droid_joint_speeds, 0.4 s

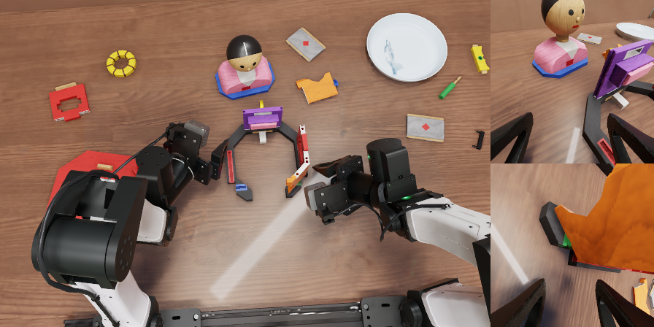R joints 14 86 21 12 -28 -90, 275 -103 27, 45 57 -69, 75 17 63, 47. L joints -11 108 20 66 22 4, 367 119 60, 78 -54 -33, -54 -84 9, 70. Camera 30 52 850, 33 0 -94, -6 -100 -2

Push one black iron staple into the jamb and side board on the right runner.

[-0.04, -0.13, 0.01, -0.10, -0.09, -0.05, 0.49, -0.43, -0.19, -0.04, -0.23, -1.05, -0.44, 0.24]
